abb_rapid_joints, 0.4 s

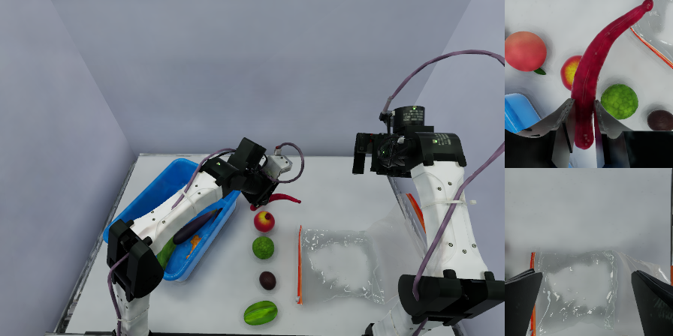R joints -2 97 119 -71 1 2, 391 -321 327, 65 -5 -76, -8 -100 -1, 89. L joints -39 114 112 -48 11 14, 378 -27 206, 36 -54 -76, -83 -56 0, 20. Camera -81 -7 864, 66 2 -75, 2 -100 -1
T_ROB_R: MoveAbsJ [-1.8,97.1,119.1,-71.1,1.1,2.2], vmax, fine, tool0;
T_ROB_R: g_MoveTo 88.8;
T_ROB_L: MoveAbsJ [-39.0,113.9,111.8,-48.4,11.4,13.7], vmax, fine, tool0;
T_ROB_L: g_MoveTo 20.0;

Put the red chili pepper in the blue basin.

T_ROB_R: g_MoveTo 89.4;
T_ROB_L: MoveAbsJ [-31.0,109.4,109.1,-53.1,13.9,17.0], vmax, fine, tool0;
T_ROB_L: g_MoveTo 0.0;
